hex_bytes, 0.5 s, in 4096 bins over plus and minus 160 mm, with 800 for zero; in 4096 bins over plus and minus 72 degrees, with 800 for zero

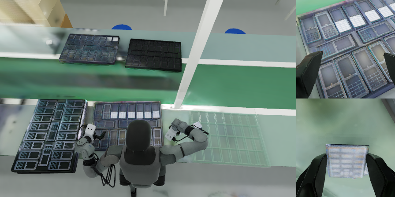R 202 1118 370, 5 100 2, -75 3 66, 46. L -294 999 343, 34 59 74, 91 0 -41, 82. Camera 1167, 1 87 50, 100 -2 0

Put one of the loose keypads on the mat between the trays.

8FC7978357FF81E48591D800800800800800800000
